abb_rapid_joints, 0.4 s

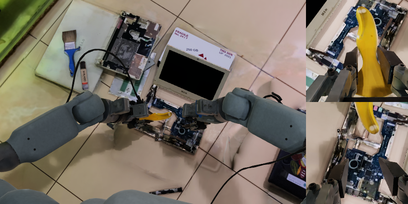R joints 9 60 -91 79 39 -10 -28, 409 -24 138, -4 46 -89, 98 18 5, 45. L joints 47 -43 22 -90 -15 20 32, 391 93 133, 23 -59 -78, -94 -34 -2, 27. Camera 97 15 1467, 25 6 -97, 23 -97 0
T_ROB_R: MoveAbsJ [8.7,59.8,-90.6,79.2,39.2,-9.6,-28.4], vmax, fine, tool0;
T_ROB_R: g_MoveTo 45.0;
T_ROB_L: MoveAbsJ [47.4,-43.1,22.4,-90.0,-15.2,19.6,31.7], vmax, fine, tool0;
T_ROB_L: g_MoveTo 26.9;

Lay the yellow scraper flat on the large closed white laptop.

T_ROB_R: MoveAbsJ [4.8,52.4,-87.3,82.9,42.7,-11.9,-20.5], vmax, fine, tool0;
T_ROB_R: g_MoveTo 61.6;
T_ROB_L: MoveAbsJ [53.9,-39.4,15.8,-91.0,-22.4,19.9,23.8], vmax, fine, tool0;
T_ROB_L: g_MoveTo 11.9;
